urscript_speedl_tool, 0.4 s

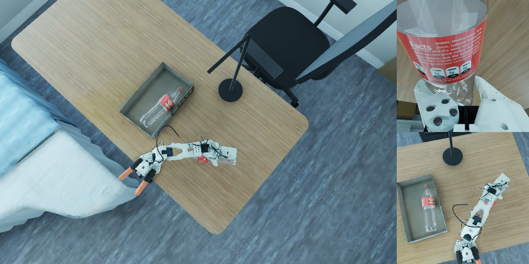R 94 1123 141, 42 91 3, 14 -10 99, 61. Camera 1191, 1 98 21, 100 -1 0

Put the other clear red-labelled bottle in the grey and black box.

speedl(in_tool([0.006, 0.020, -0.014, -0.02, 0.04, -0.02]), a=5)
rq_move(207)
